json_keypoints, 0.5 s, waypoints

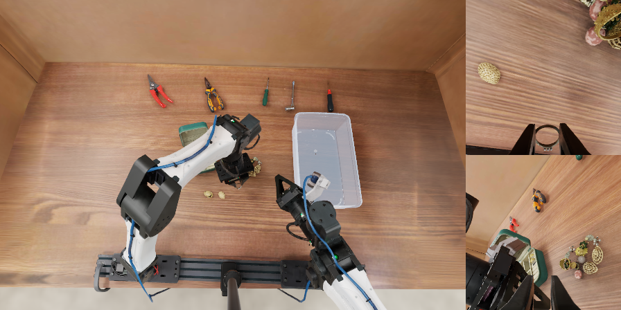R 243 -130 152, 84 43 -33, -2 -58 -81, 13. L 251 -12 76, -28 -14 -95, 36 -93 3, 18. Camera 31 -4 857, 37 1 -93, 3 -100 0
{"right": {"points": [141.7, -181.5, 191.2, 243.1, -120.3, 165.6, 242.4, -139.6, 138.4]}, "left": {"points": [284.9, 4.7, 190.4, 258.3, -29.4, 76.9, 244.6, 6.1, 75.8]}}

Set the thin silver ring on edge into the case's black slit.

{"right": {"points": [147.9, -122.4, 169.7, 231.2, -48.2, 122.3, 218.2, -58.9, 94.2]}, "left": {"points": [299.4, 15.5, 206.2, 273.0, -24.0, 94.6, 250.7, 3.0, 95.9]}}
